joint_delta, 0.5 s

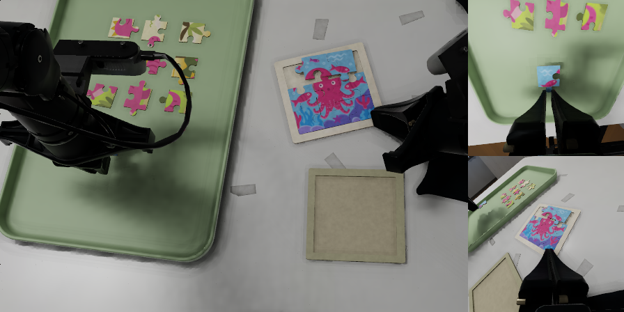R joints 19 127 -39 -48 -49 32, 320 -55 15, 35 75 -56, 70 -61 -37, 0. L joints -8 101 -42 -3 37 -3, 250 260 46, -3 -3 -100, -6 -100 3, 7. Camera 1 0 709, 36 15 -92, 6 -99 -14

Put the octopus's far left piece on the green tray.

R501499500496514513500 L556534555480407614495
